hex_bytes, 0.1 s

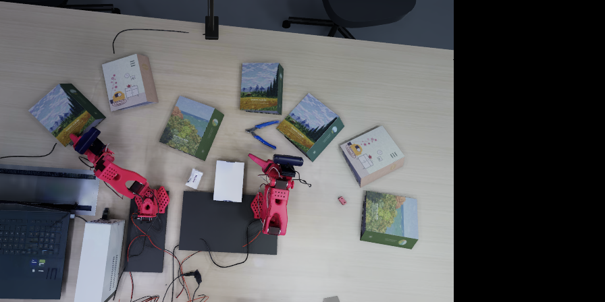R 199 907 119, 7 88 47, 87 18 -46, 115. L -459 892 204, -79 25 55, 23 97 -9, 4. Camera 945, 5 98 17, 100 -5 0

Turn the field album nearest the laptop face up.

80080080080080080000080C7B07D580C80368FFFF
